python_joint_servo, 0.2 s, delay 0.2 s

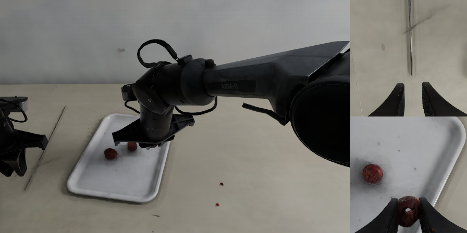R joints 35 131 -98 -15 41 34, 412 30 52, 39 12 -91, 32 -95 1, 21. L joints -3 107 -64 -1 52 -2, 335 297 63, 1 0 -100, 3 -100 0, 20. Camera 1 -18 459, 77 -1 -63, -2 -100 -1
right.servo_j([0.616, 2.287, -1.711, -0.259, 0.722, 0.598])
right.gripper.move(0.021)
left.servo_j([-0.050, 1.869, -1.125, -0.020, 0.905, -0.027])
left.gripper.move(0.020)

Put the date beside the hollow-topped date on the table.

right.servo_j([0.400, 2.130, -1.360, -0.338, 0.535, 0.697])
right.gripper.move(0.020)
